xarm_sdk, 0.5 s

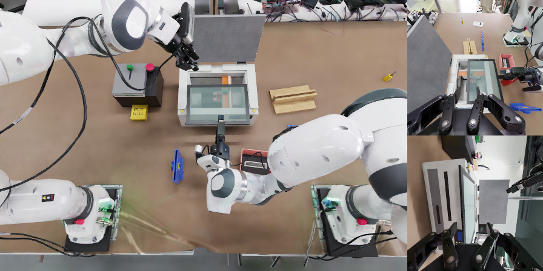R 309 -17 165, 99 -6 -14, 14 -1 99, 75. L 472 78 318, -2 -53 -85, -100 2 0, 41. Camera -14 35 938, 32 2 -95, 0 -100 -2
right.set_servo_cartesian([309.3, -17.4, 165.5, 98.0, -0.2, 86.7])
right.set_gripper_position(756)
left.set_servo_cartesian([472.3, 78.2, 318.4, 179.7, -32.0, -91.2])
left.set_gripper_position(406)

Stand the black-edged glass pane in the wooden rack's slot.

right.set_servo_cartesian([323.9, -9.8, 164.0, 97.9, 0.3, 89.1])
right.set_gripper_position(763)
left.set_servo_cartesian([471.9, 78.2, 318.2, 179.6, -32.0, -91.0])
left.set_gripper_position(397)
